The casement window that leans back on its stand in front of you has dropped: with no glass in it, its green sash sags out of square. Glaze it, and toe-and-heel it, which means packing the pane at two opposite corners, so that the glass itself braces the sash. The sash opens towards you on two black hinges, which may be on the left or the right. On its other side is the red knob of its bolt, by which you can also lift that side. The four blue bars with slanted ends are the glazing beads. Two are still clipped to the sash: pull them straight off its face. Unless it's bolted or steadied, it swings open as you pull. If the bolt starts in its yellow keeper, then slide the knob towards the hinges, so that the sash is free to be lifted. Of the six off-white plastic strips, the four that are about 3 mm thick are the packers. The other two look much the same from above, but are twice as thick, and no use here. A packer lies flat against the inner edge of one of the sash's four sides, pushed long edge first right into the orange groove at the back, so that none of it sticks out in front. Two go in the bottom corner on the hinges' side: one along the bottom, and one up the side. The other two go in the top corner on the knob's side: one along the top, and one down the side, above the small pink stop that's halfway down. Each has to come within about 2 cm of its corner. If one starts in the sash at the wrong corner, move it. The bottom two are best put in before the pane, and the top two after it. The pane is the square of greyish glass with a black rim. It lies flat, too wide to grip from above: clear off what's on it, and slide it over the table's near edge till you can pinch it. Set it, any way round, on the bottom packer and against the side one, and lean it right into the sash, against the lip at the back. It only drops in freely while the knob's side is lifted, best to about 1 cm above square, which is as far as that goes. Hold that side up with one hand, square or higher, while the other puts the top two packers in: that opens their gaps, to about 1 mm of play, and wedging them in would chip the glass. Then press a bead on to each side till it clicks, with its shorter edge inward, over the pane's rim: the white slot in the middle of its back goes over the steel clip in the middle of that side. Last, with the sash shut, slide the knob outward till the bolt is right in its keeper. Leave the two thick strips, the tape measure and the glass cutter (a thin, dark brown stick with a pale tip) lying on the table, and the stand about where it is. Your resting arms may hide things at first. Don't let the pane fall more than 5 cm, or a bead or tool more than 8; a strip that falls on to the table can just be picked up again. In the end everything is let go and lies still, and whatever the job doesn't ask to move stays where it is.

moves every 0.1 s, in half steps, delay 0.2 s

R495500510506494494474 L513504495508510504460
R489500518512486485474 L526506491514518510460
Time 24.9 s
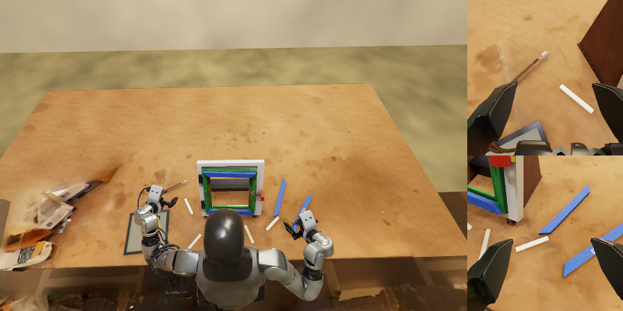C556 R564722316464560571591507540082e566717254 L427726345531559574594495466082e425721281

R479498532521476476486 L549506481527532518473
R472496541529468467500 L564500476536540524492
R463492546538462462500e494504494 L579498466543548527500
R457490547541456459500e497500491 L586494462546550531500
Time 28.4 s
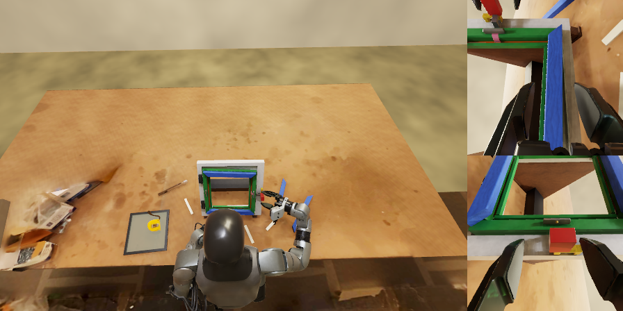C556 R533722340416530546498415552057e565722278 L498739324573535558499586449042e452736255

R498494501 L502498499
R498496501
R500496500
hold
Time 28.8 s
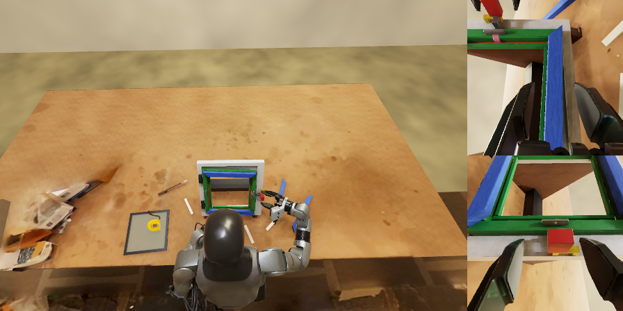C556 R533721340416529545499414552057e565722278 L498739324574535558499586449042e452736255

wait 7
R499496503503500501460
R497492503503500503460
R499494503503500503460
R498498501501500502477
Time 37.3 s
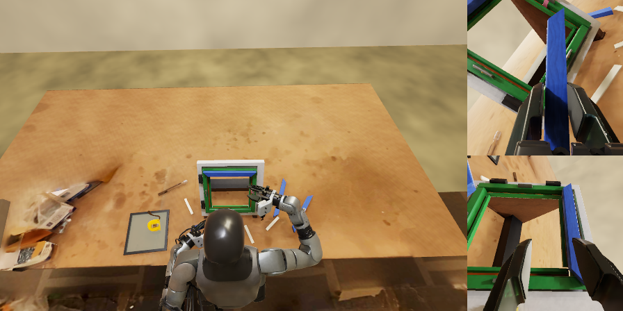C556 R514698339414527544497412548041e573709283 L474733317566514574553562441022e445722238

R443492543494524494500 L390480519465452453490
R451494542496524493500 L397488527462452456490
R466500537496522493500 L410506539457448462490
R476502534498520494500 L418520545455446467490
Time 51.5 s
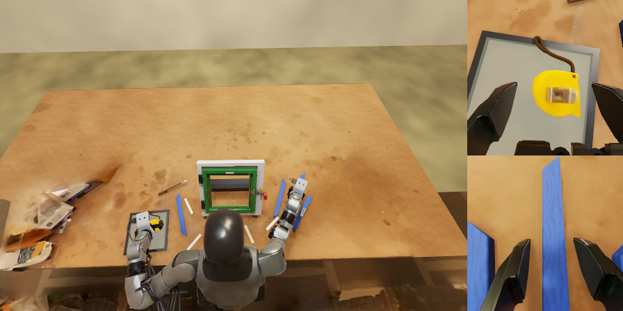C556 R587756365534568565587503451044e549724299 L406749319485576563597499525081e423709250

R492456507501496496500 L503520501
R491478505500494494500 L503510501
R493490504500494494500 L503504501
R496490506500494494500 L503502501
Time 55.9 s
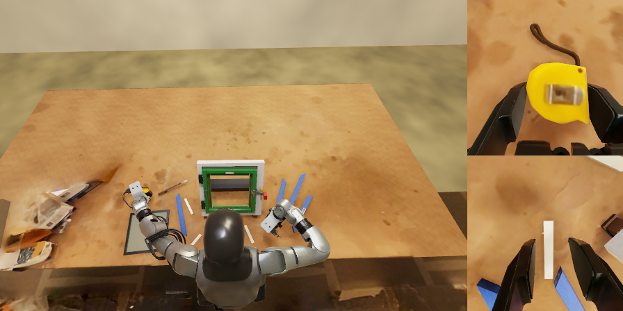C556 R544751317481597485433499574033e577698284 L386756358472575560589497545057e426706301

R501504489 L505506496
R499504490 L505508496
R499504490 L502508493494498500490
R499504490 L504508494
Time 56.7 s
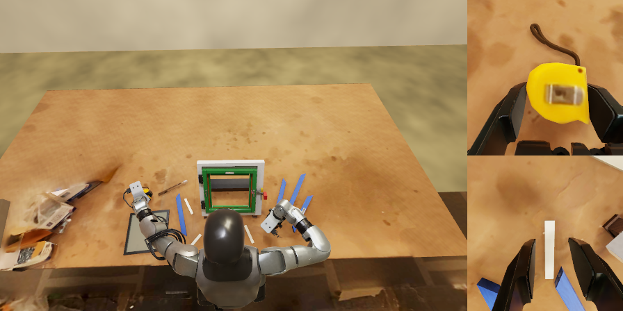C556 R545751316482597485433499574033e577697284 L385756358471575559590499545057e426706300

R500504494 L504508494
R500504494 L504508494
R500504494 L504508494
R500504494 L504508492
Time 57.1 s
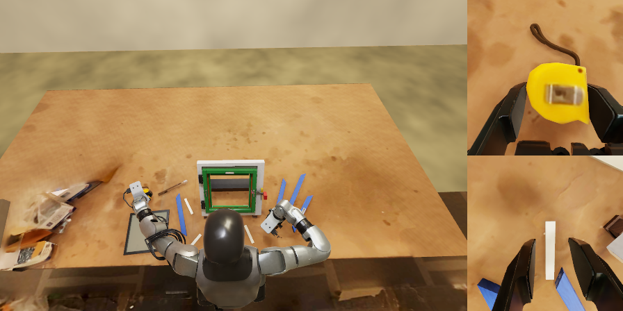C556 R545751316482597484432499574033e577697284 L385756358471575559590499544057e426706300

R500504494 L504508492
R500504494 L502508495
R500504494 L502508495
R500504494 L504508492
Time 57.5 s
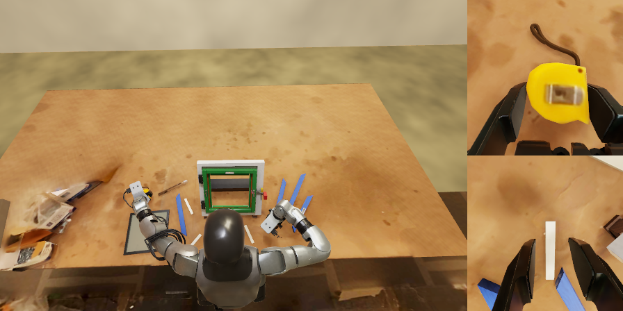C556 R545751316482597484432499574033e577697284 L385756358471575559589499545057e426706300

R500502494 L504508494
L504508494
L502508495
L504508494
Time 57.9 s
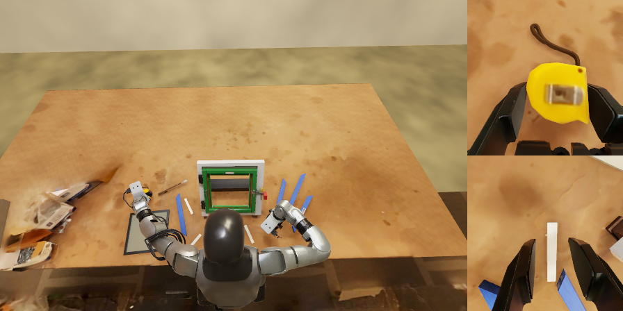C556 R545752315482597483433500574033e577697284 L385756358471575559590499544057e426706300

L504508494
L505508496
L504508494
L504508494
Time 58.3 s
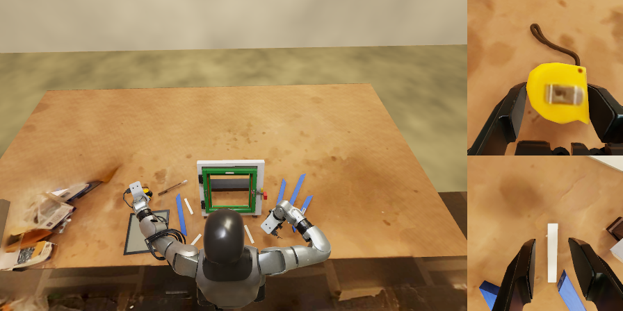C556 R545752315482597483433500574033e577697284 L385756358471575559589499545057e426706300

R499514503 L505508496496502499526
R498526505 L504508494496502499526
R500532506 L505486496496500499521
R502530506e498502511 L503456501498500501505
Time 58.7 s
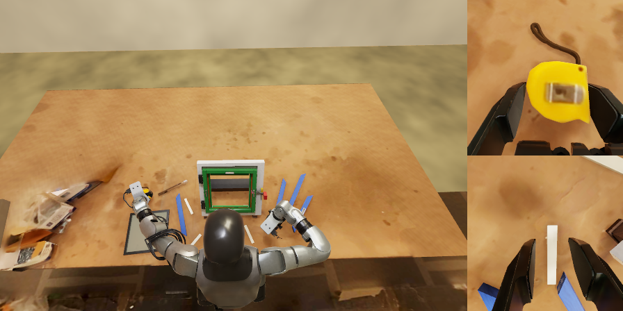C556 R544753315480596482433500574033e577698284 L386757358471576558589499545069e426706300

R503526503e498496511 L504438505
R504524501 L506430511
R502516499 L505454509
R503510501 L504474507
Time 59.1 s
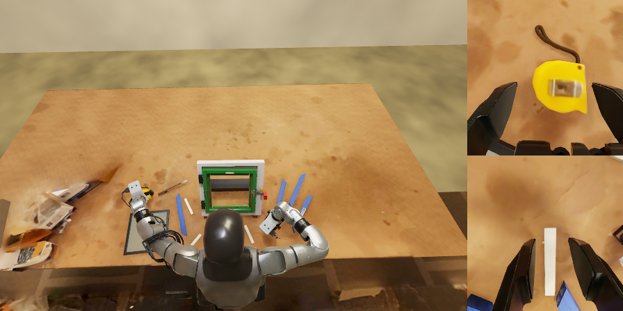C556 R544757316480597483433499574033e576699285 L385752356471577556589501545081e424705298

R500510500 L503486508
R500510500 L503486508
R500510500 L500488506
R501510502 L499488504
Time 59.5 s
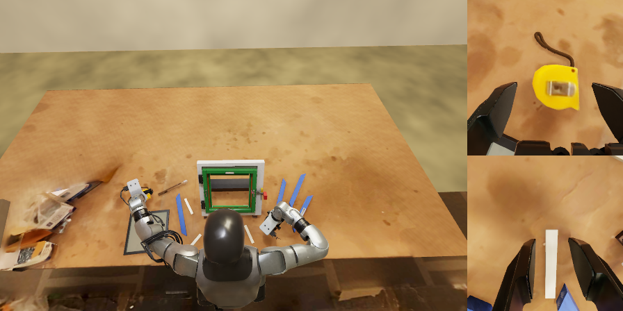C556 R544757315481597482432500573033e576699285 L386749357471578556589501545081e423703298

R501510502 L500488506
R500510500 L500488506
R500510500 L500488506
R500510500 L500488506
R501510502 L500488506
R501510502 L500488506
R500510500 L500488506
R500508500502502499467 L503480514513504502460
R500506500502502499467 L505474521522510503460
R497502503503504501481 L515456533539518508460
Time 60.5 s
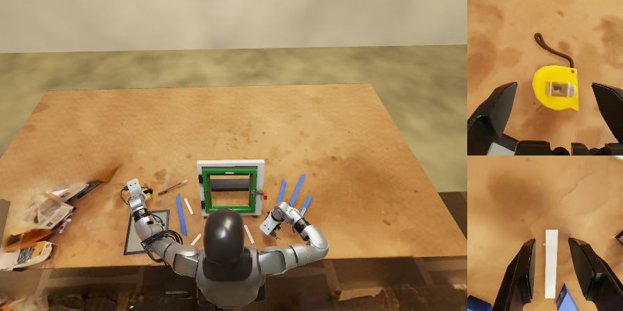C556 R544757315481597482431500573026e576699285 L386749357471577556589501545074e423704297

R497504503501502502489 L527440542551522512475
R497484503501502502489 L546432537561524513488
R497466503501502502489e505466502 L558422533568524515500
R487450500501502504490e505456502 L576416512574524513500
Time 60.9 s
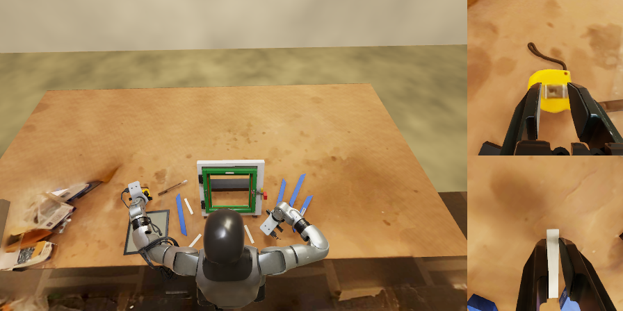C556 R545757315482597482432501573011e576698285 L388747358474565571593499536026e421708288

R478448491496502508490 L587406494581524515500
R440454474491506524490 L600396464582522512500
R411452467490508537490 L603388444581520515500
R381446469486514551490 L606386428575518515500
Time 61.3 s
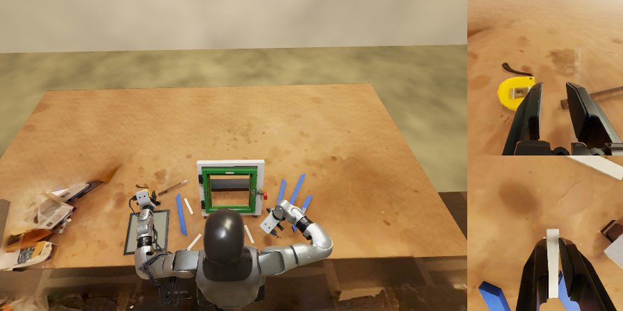C556 R541749314477596482433498574011e577693285 L403740355483528595598493520024e423718268

R369440475482520559490 L606392419570516512500e567536412
R368434492479526562490 L607400412563516510500e571526418
R373430505480528564490 L608406408556516510500
R383426521479530562490 L612412407549518508500
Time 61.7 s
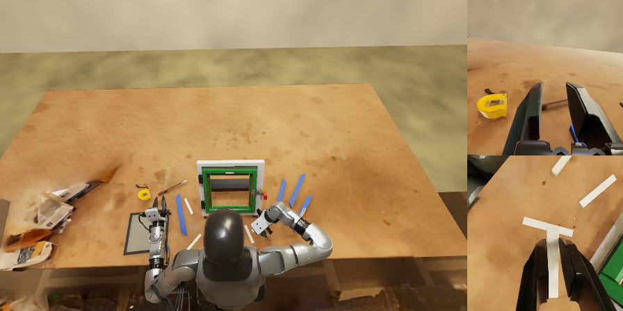C556 R522740309449583477442486580011e576694286 L419727343489492599599491510024e432723252

R388424530476532561490 L615416410548518505500
R393420539475532562490 L618418411546518503500
R395418544474532560490 L621422414543520502500
R397416550471532558490 L606432434537518502500e571490467
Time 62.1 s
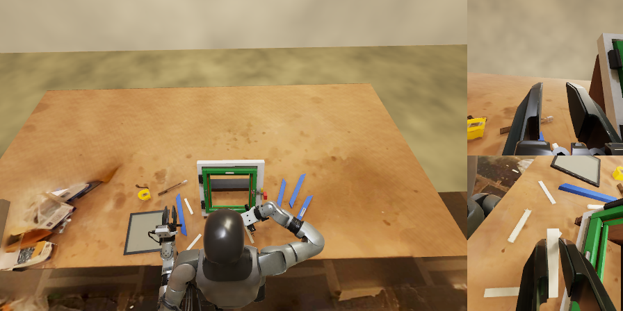C556 R500728313418553481465479591011e573703291 L436713327497463593600493500024e445724240

R399416550471532557490e429568539 L591442452530516502500e559496482
R397418546468530555490e415568535 L559468494517510500500
R395414546468530555490 L534490526506508500500
R400420536470528548490 L516502528
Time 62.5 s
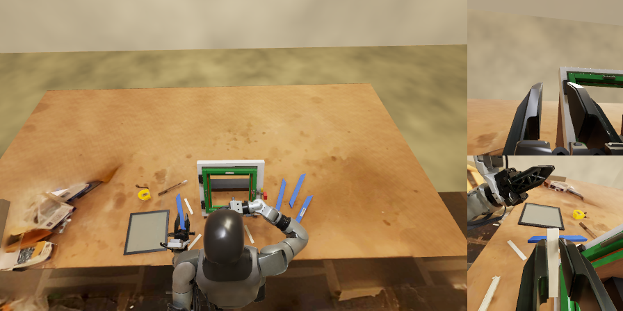C556 R480713321401515493491487599011e562714297 L452703317505445583600496491024e456723235

R403428520470524542490 L507508514
R422446506474516530490 L503508503
R437458496481510524490 L504504501
R464478493491504511490 L504502501
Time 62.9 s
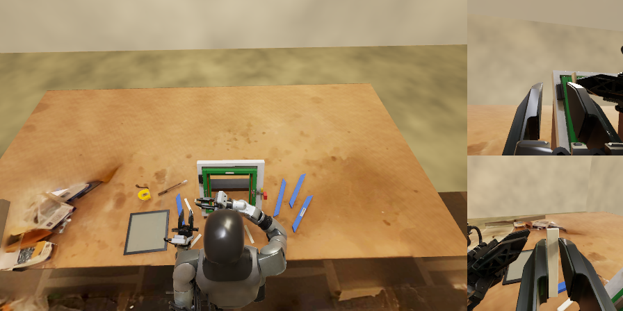C556 R462698327402484510509506599011e545723302 L455702320508443582599497488024e456726238

R482488491 L504502501
R493492492 L504502499
R492492490 L504502499
R492492490 L504502499
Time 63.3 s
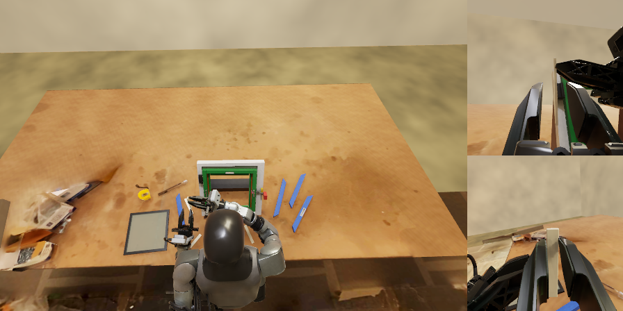C556 R457695328404479516513514598011e538725302 L455702320508443582599497489024e456726238

R494492489 L504502499
R494492489
R494492489
R494492489
R494492489
R494492489
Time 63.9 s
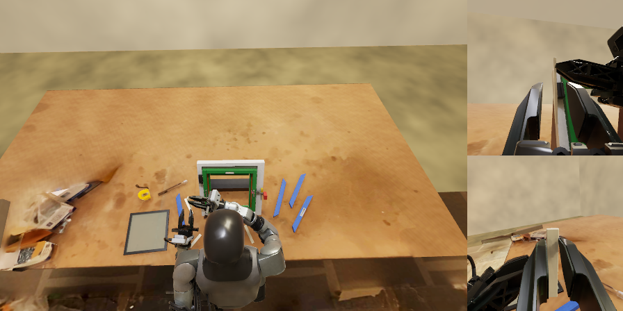C556 R457695328404479516514514598011e538725302 L455702320508444582599496488024e457726238

R495492491
R496494493
R498496494
R499498496
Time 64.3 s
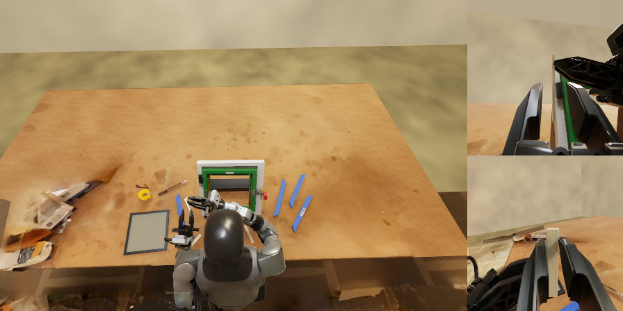C556 R456694327404478515512513598011e538724302 L455702320507444582599496488024e457726238

R499498496
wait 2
L501500510
L503502522502500499500
L504504530
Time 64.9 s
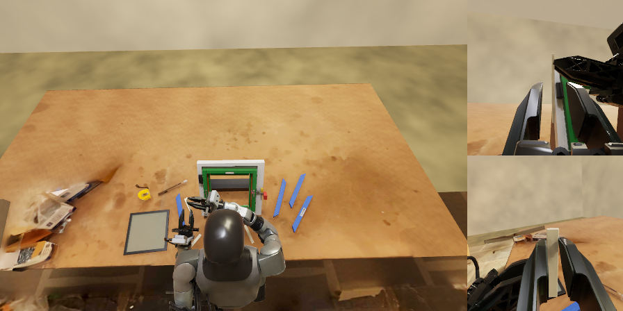C556 R456694326403478514512513598011e538724302 L456702320508443582599496488024e457727239

L503512533
L501512523
L499508511
L499506504
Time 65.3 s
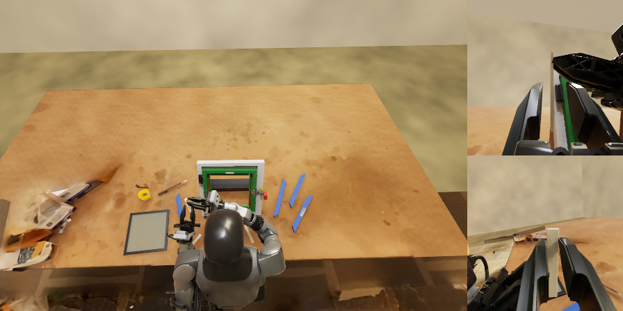C556 R456694326404478514511513598011e538725302 L457702325508442581599496487024e457730242

L499504503
hold
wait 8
L500500500502500499476
L500500500502500499476
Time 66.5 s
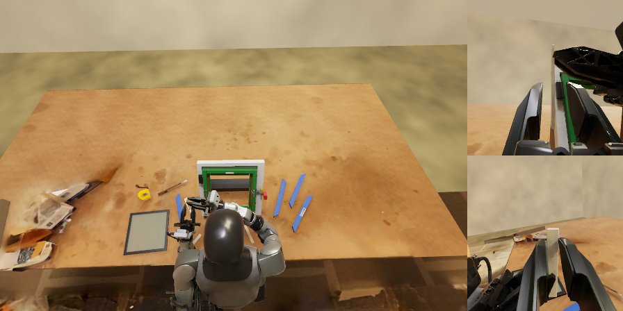C556 R456694326404478514511513598011e538725302 L456703325507443582599496488024e457730243

L500498500502500499490
L504498499
L504498499
L504498499
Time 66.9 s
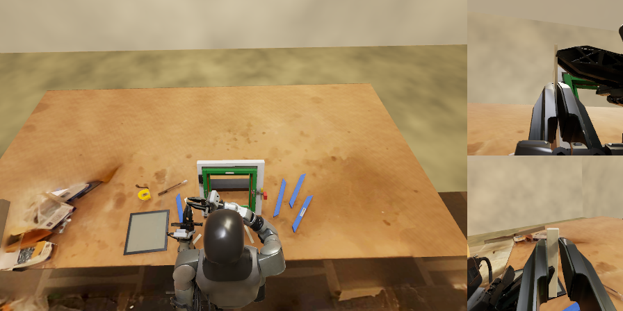C556 R456694326404478514512513598011e538725302 L456703326506443582599495489002e457731243

L504498499
L504498499
L504498499
L504498499
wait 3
R500500500500500500540
R500500500500500500540
R500500500500500500535 L496500501
R500500500500500500516 L496502501
hold
hold
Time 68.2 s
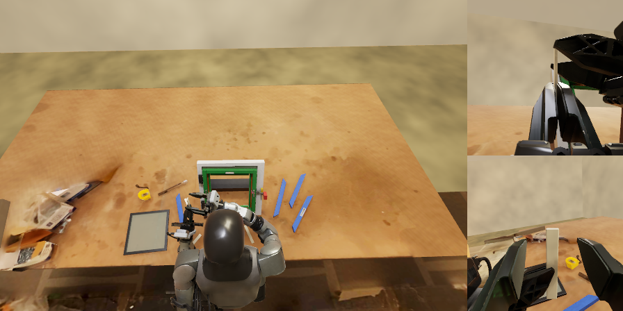C556 R456694326404478514511513598055e538725302 L457703325508442581599496487002e457731243

hold
hold
R515504499
R528508497
R546486497
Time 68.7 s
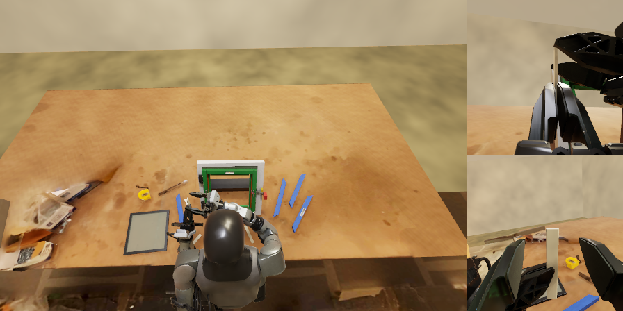C556 R456694326404478514512513598056e538724302 L457703325508442581599496488002e457731243

R552464499502500499500
R552446497 L508506499498502511499
R548438498 L517510500495506523499
R537446498497498503500 L532520500491512541499
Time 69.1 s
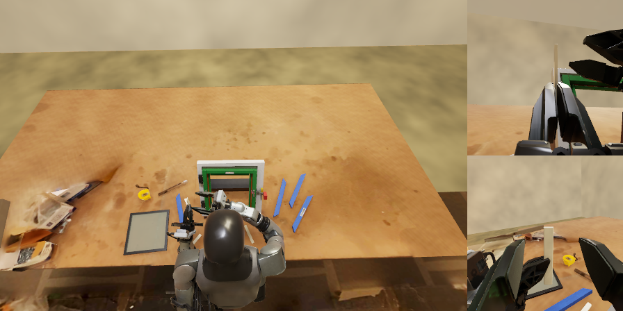C556 R463692326403479515512512599056e544724302 L457703325508443581599496488002e456730243

R529460499 L540528501488514553499
R517480500 L549540500488516563499
R509492501 L552544499488518570499
R503498503 L556550496487520574499
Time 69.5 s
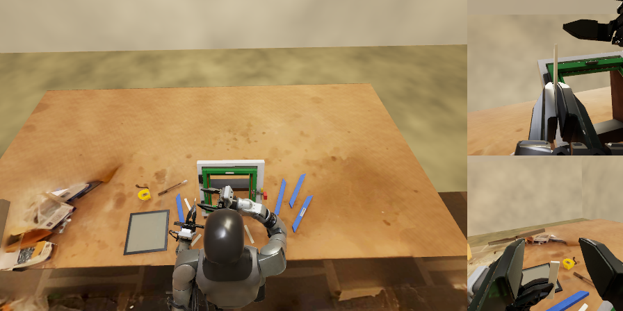C556 R469683326404478514511513599056e547720305 L462707325527451583596519480002e452729243

R503500503 L554554496487520574499
R501500504 L552558497489518573499
R501500504 L549560496489518573499
R501500504 L546562497491520573499
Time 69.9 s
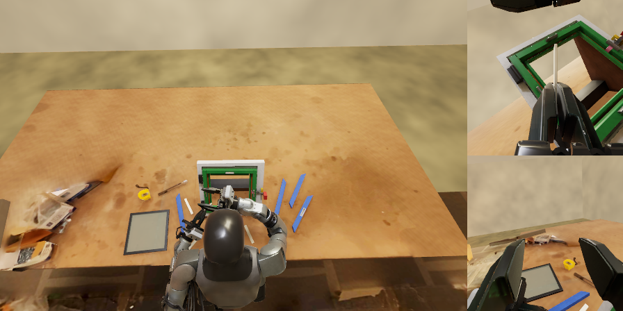C556 R470682325404477514511513599056e547719305 L472715325555476580576556465002e446727243

R501500504 L542562498491520573499
R501500504 L534564501489520572499
R501500504 L528566503486518570499
R501500504 L520558504488516563499
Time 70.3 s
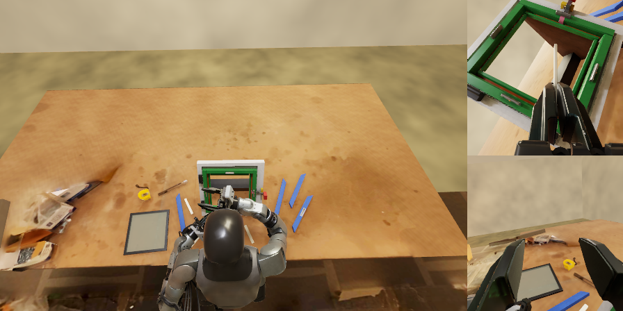C556 R470682325404477514511513599056e547719305 L481727324569513571533582453002e441728247

L514552504489512554499
L505540515492506532499e506520536
L498530526495502516499e509520533
L496520520
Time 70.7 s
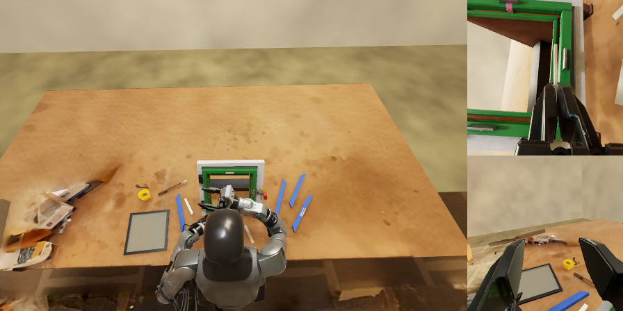C556 R470682326404478514511513598056e547719305 L485736325567540563501584446002e439730254

L498512507
L498504501
hold
hold
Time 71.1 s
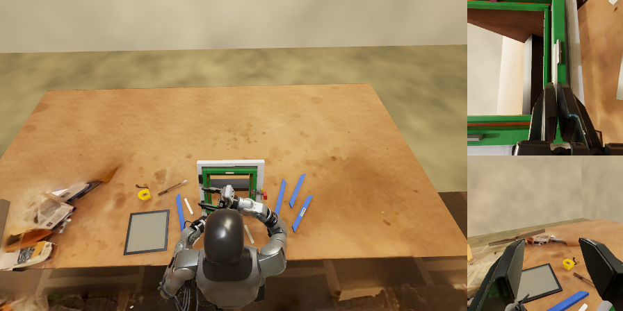C556 R470682326404478514511513598056e547719305 L485738328566542563499583444002e440732257

hold
L498500507
L497502510
L496502512
L496504512
L496502514
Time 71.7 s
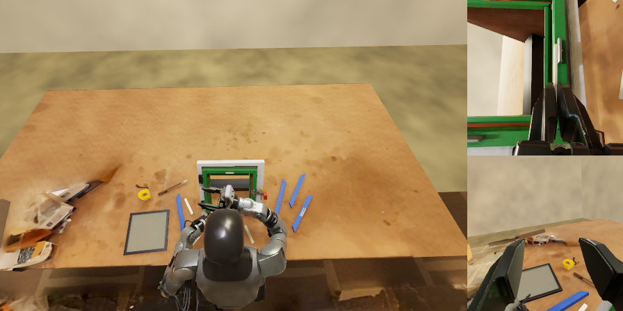C556 R470682326404478514511513598056e547719305 L484739329565543563499583445002e440732258

L498502513499498498499
L498504513e510508509
L499506515
L499508515
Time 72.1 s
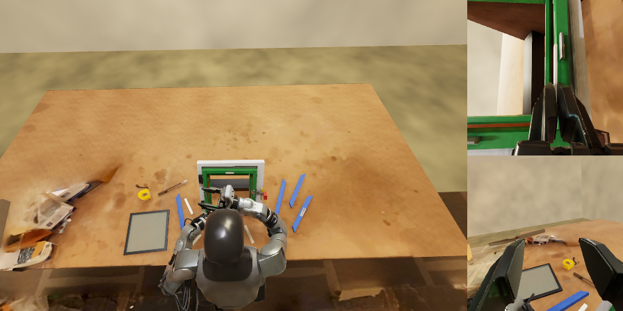C556 R470682326404478514512513598056e547719305 L484740331565543563499583444002e440733260

L497508516
L498504511
L498500507
L498500505
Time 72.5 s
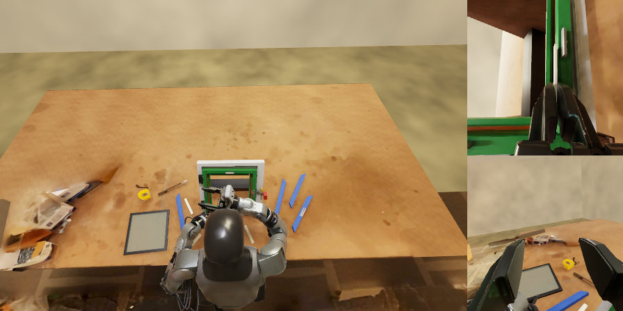C556 R470682326404478514512513598056e547719305 L484741333566542563499583444002e441734261

L498500505
L498500505
L498500505
L497500503
L497500503
L495500504
L495500504
L495500504
L495502504
L495500504
L495502504500498500514
L495502504500498500513
L495502504498498501509
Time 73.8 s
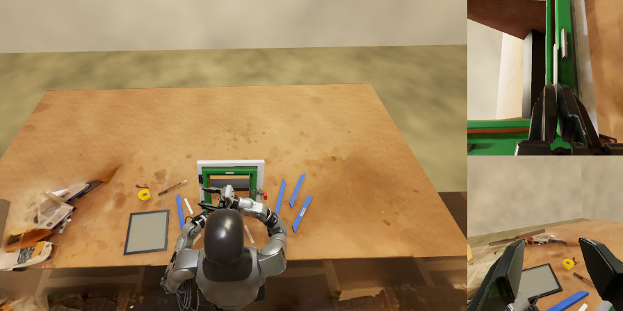C556 R470682326404478514512513598056e547719305 L485741333566542562499583445004e441734262

L496506501
L496508501
L494506500
L496500493
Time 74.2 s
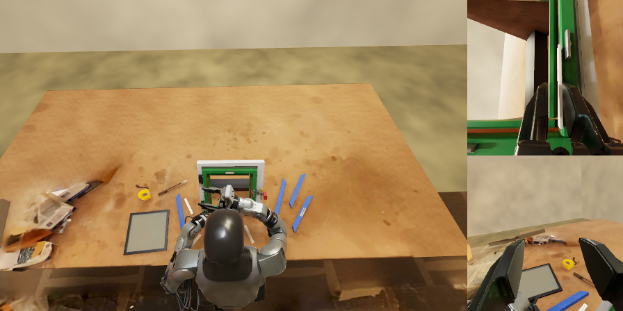C556 R470682326404478514512513598056e547719305 L485740333566541563499584446013e441734262

L495492485
L497488497
L501482510
L502492518
